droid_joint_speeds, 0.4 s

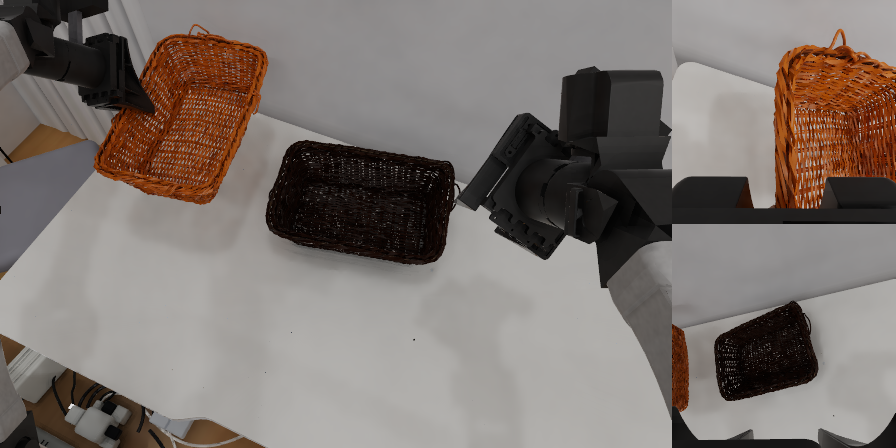R joints 23 109 107 -47 -4 36, 431 -77 328, 58 32 -75, -5 -90 -42, 56. L joints 27 136 121 -44 32 4, 519 466 193, 63 -27 -73, 9 -90 42, 13. Camera 91 -44 802, 48 20 -85, 38 -93 0

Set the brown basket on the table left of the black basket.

[0.00, 0.00, 0.00, 0.00, 0.00, 0.00, 0.25, 0.02, 0.11, -0.27, 0.38, 0.00, 0.00, 1.00]
